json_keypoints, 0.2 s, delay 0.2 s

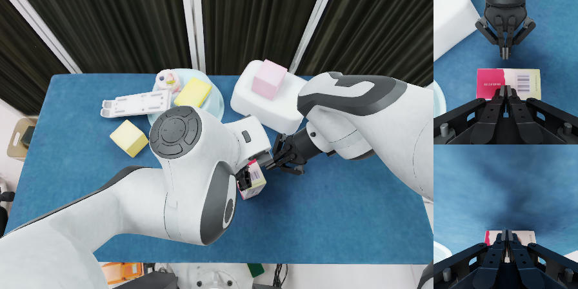R 459 -114 54, -28 55 -79, -89 -46 0, 1. L 409 -23 172, 18 -32 -93, -88 -47 -1, 1. Camera 231 17 754, 36 4 -93, 12 -99 0
{"right": {"points": [492.8, -180.1, 148.0, 468.3, -109.3, 53.6, 449.5, -119.1, 53.6]}, "left": {"points": [386.8, 14.9, 283.9, 399.3, -28.4, 172.2, 418.0, -18.4, 172.4]}}

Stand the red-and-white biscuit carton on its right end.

{"right": {"points": [498.6, -192.0, 159.5, 472.0, -122.2, 65.0, 454.3, -131.7, 65.1]}, "left": {"points": [392.1, 8.3, 271.4, 403.1, -34.6, 159.4, 420.8, -25.1, 159.3]}}
